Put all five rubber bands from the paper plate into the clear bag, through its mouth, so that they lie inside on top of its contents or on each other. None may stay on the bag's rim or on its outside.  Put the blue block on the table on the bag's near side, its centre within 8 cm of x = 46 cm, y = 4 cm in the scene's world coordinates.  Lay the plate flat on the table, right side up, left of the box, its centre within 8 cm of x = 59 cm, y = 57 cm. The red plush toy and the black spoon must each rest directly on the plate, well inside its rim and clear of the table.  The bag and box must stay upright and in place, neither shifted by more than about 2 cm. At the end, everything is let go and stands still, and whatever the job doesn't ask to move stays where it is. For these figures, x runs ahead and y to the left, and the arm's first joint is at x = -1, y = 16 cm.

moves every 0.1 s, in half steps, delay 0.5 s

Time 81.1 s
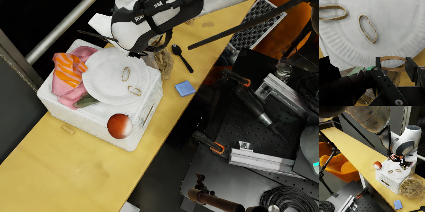C566 R475676380482598507425482563042e566548318

R584498512511550515490
R559502510507540512490
R539506509506530510490
R514516512502520509490
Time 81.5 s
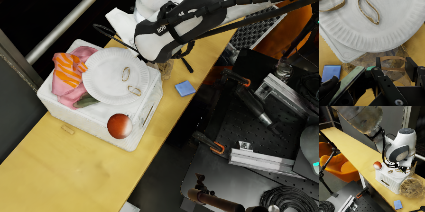C566 R487674382479596518444473578042e571542313

R498524518502512507490
R485532521501508504490
R477542525501506504490
R472546530
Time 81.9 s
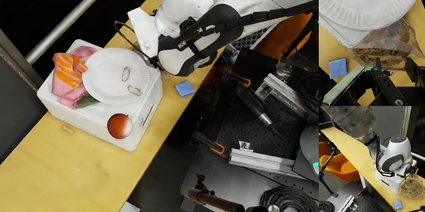C566 R499676384479594528462466586042e573540310

R465550533
R466536529
R466536529
R465532526
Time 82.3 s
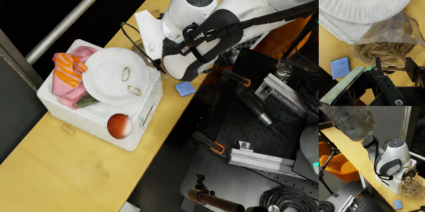C566 R503679384479593530469465588042e572541311

R467532525
R470524523
R472522522
R472522522
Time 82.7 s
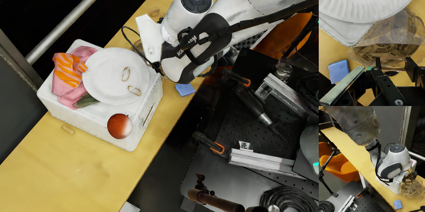C566 R503685386479593530471465589042e569544314

R470522522
R472524522
R472526522
R472522520501498502514
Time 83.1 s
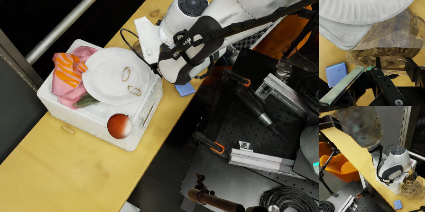C566 R502689387479593530471465589042e567547316

R475516517501498502510
R476512515501500502510
R476508515
R476506513
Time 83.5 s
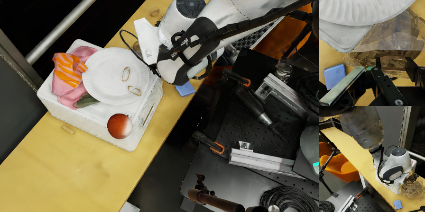C566 R501690388479593530471465589042e565549317

R478506513
R481508512
R487508509
R495506505
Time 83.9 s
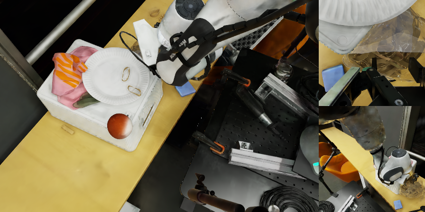C566 R500692389479593530471464589052e564550318

hold
hold
R500496498
R500496498
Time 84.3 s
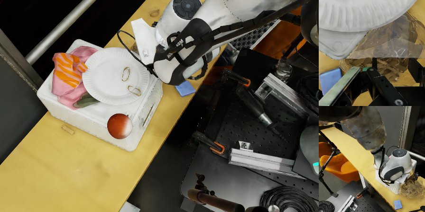C566 R498692390478593531471464589052e564551319

R503496497
R503496497
R503496497
R503496497
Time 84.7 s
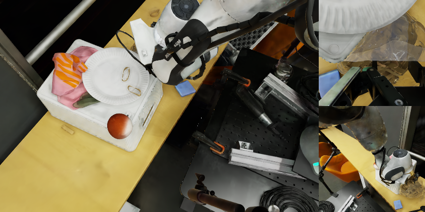C566 R497694391478592531471463588052e563552319

R503496497
R503496497
R503496497
R503496497
R503496497
R503498497
R503498497
R503500497
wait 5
R506478493
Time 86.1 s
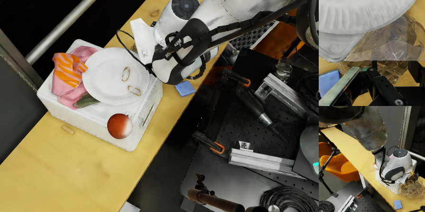C566 R497693391478592531471463589052e563552319

R510456486
R517436480
R521422474
R526414469
R528410468
R518416459492508500518
R504422451487514501518
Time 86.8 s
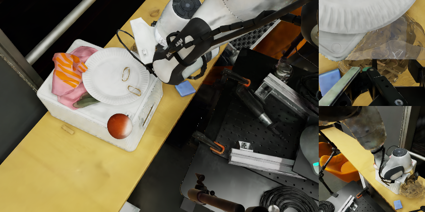C566 R498691390478592531471463588052e564550318

R477450449481524504514
R456474452474532504505
R440494459472538504500
R428502468472540506500
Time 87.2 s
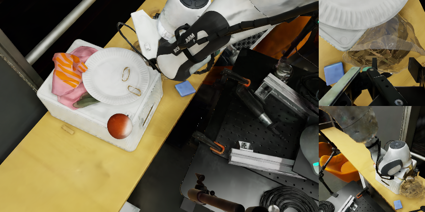C566 R500679386478592531470463588054e570542311

R417508469472542506500
R416514473474540504500
R431518489483532502500
R438520499487528501500
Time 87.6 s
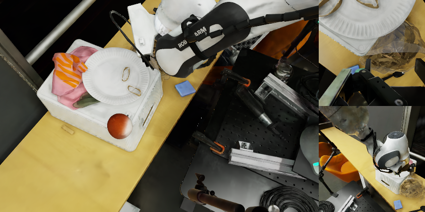C566 R498672376479595522479473594070e576537306

R446522503487526501500
R450520504487526501500
R453518505489524502500
R459516508494520501500
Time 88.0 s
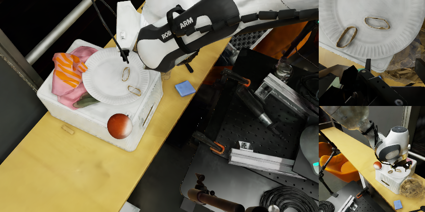C566 R489671368479597510496489599069e575538305

R463514509494516501500
R467514510496516499500
R467514510494516499500
R467516510494516499500
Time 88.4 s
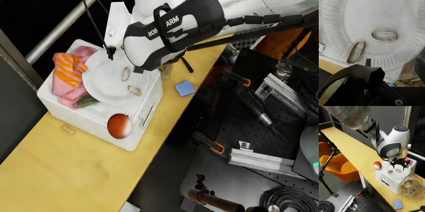C566 R483673365479598505506497600069e572541305

R469516511496514499500
R473516516498512500500
R479516518500510500500
R483514519500510498500
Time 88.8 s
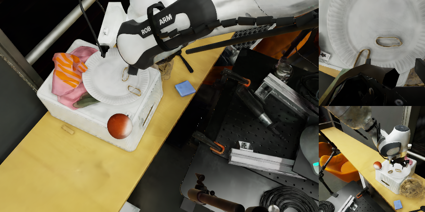C566 R480673363478598502511500599069e570542305

R485514519502508499500
R485512521502508499500
R486512517502506499500
R490510514
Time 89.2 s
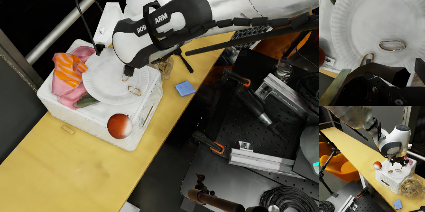C566 R478673362478597500515504599069e569543306

R494506507
hold
hold
R502496499
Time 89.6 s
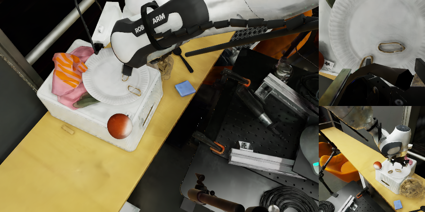C566 R477674363477597500517504598069e568544306

R504496499
R504496499
R504496499
R504496499
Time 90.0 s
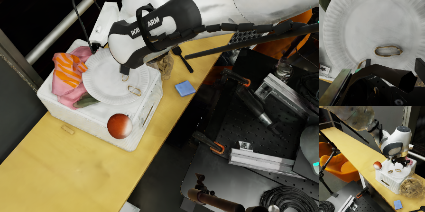C566 R476676364478598501519503598069e566546306

R504496499
R504496499
R505496497
R500518500497502497500
R496540501493504496500
R493540502495504497500
R486550507497504497500
R480554507497504497500
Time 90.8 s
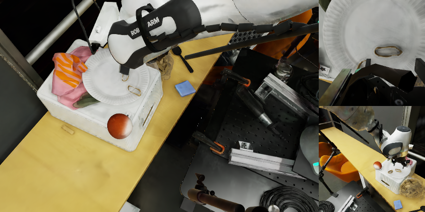C566 R476676365478598501519503598069e566546306

R478554505497504497500
R476552506
R476546505
R478542505
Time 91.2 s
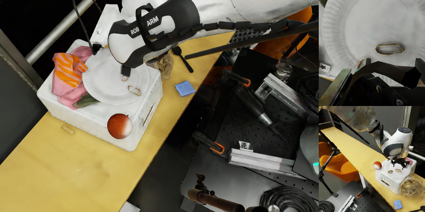C566 R477678364480598499519505598069e565547307

R481532504
R481530504
R481530504
R481532502
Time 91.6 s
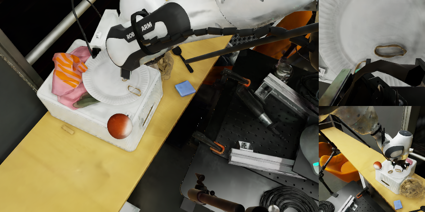C566 R476684364482598498520506598069e562550309

R483534504
R483530504501502504480
R484526506501502504480
R484520506501502504484
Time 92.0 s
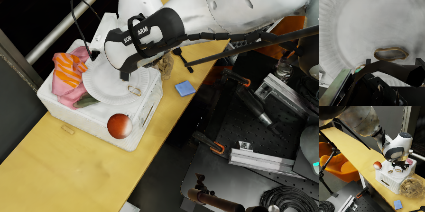C566 R475687364483599497520506598069e560553309

R486518507501502504493
R486516507
R486516505
R488516505
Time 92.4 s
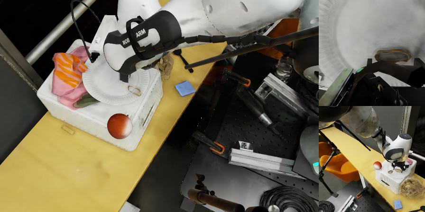C566 R475689364483599497521507598061e559554309

R490512506
R495508505
R497502503
hold
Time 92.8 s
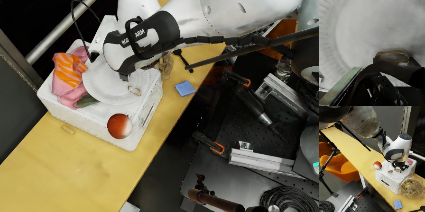C566 R474689364483598497521507597049e559554309

R500496500500500500494
R502496500500500500494
hold
R504498499
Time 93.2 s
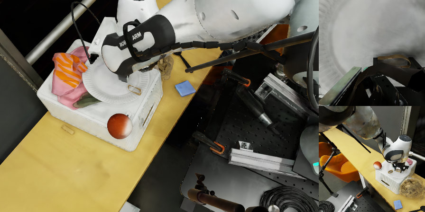C566 R473692365482598497522507597049e558557309

R504498499
R504498499
R504498499
R504498499
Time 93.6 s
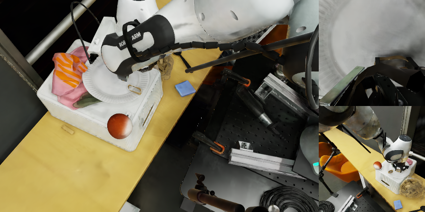C566 R472691365481598498521507597043e557557309

R504498499
R502498499
R502498499500500500485
R502498499500500500485
R505498497500500500488
R505498497500500500488
R505498497500500500488
R503498497
hold
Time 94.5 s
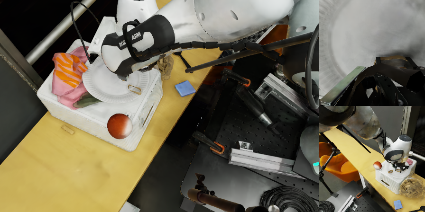C566 R472691365481598498522507597041e557557309

hold
hold
hold
hold
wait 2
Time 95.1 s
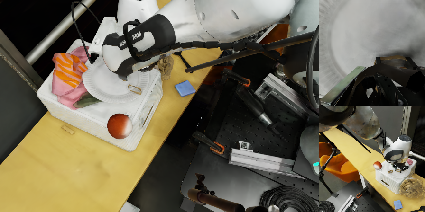C566 R473691365481598497522507597041e558557309

hold
hold
hold
hold
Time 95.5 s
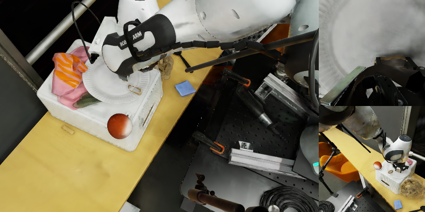C566 R473691365481598497522507597041e558556309

R507472504
R513444505
R526422512509490498490
R539412518515482496490
R553418521522472493490
R560430525527466492490
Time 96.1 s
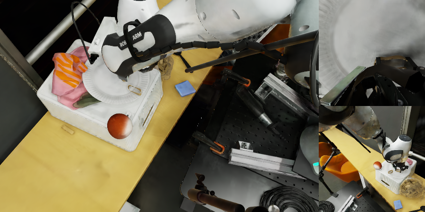C566 R473691365481598497521507597041e558556309

R570450534531464493490
R577464539532462493490
R586478546533460492490
R589488550533460492490
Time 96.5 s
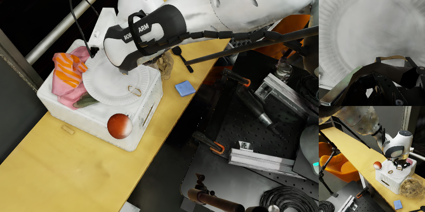C566 R475681367481598501516502599041e562550308

R567490537524472494490
R565494538524472495490
R565494545526468496490
R549492537519476496490
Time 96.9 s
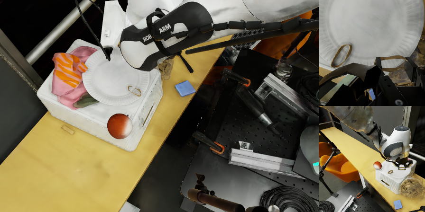C566 R483674372482597513498486599041e569544305

R541500533515480496490
R527502531513482497490
R515514532509486498490
R505524532506492499490
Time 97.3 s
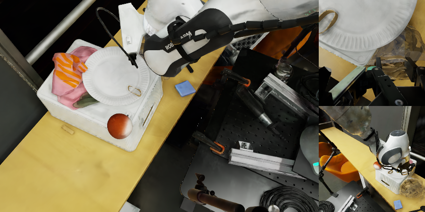C566 R494674378481595524482473595041e572541305

R494534532
R486542532
R482548533
R477552536
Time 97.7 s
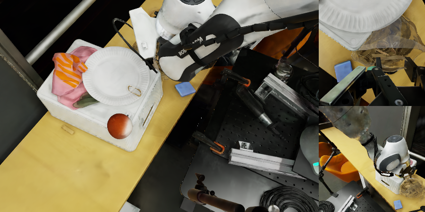C566 R501676382480593530473465590040e573540306

R475542533
R475540533
R476538531
R476538529
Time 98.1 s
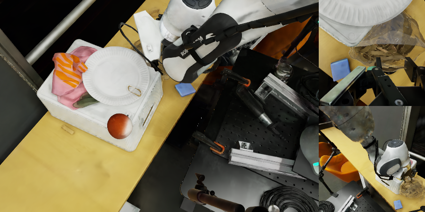C566 R502679384479593531471464589040e572541310

R479530528
R479530526
R479528526
R479530526
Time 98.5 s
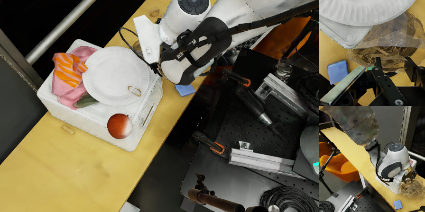C566 R501685386480593531470464588040e568545313

R481530526
R483532527
R484526525500500500514
R484522523500500500510
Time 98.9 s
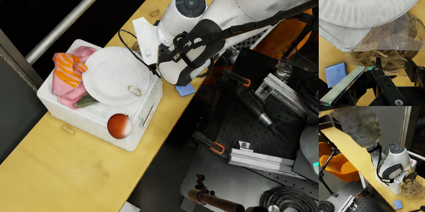C566 R500688387480593531470464588040e566547315

R485518521500500500510
R487514519
R487514518
R487514518
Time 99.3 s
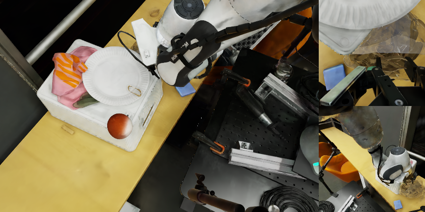C566 R500690388479593531470464588040e565549316

R490514516
R493512511
R497508505
hold
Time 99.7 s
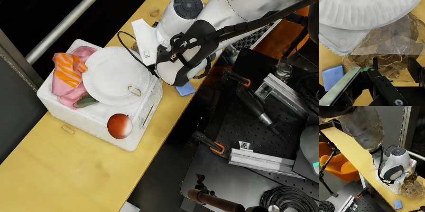C566 R499691388479593531470464588050e564550317

hold
R501496496
R503496497
R503496497
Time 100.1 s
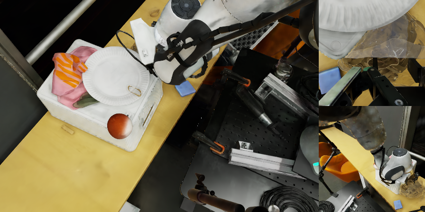C566 R498692390479593531470463588050e563551318

R503496497
R503496497
R503496497
R503496497
R503496497
R503496497
R503496497
R502496499
R502498499
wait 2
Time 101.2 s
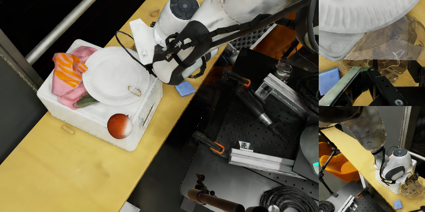C566 R498693391479593531470464588050e563552318

R504500499
R508476492
R512454484
R516430477
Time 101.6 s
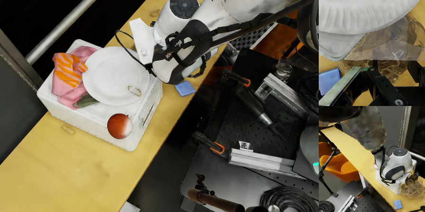C566 R498693391479593531470464588050e563551318

R518416467
R522406460
R525400457
R509418438494492499519
R490438421489482495519
R486462439491484496516
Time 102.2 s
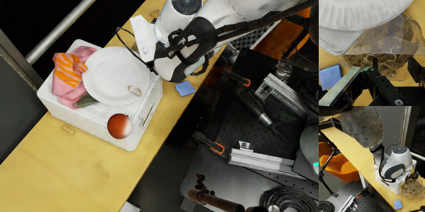C566 R499687390480593531470464588050e566548315

R473480442489480495507
R462494443489474495500
R460500451491474496500
R449502446489470495500
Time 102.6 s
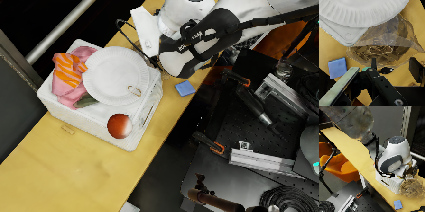C566 R501675383479593529466465588058e574539308

R441504445487468495500
R445504454487472495500
R444504458488474497500
R449504465488476497500
